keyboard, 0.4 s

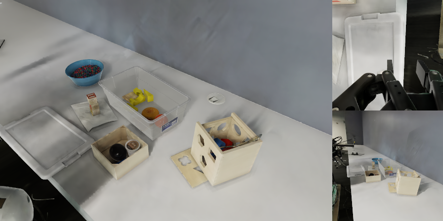R -496 524 473, 44 86 24, -57 48 -67, 39. Camera 661, 0 64 76, 100 1 0

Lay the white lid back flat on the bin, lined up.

> d1 f10 w6
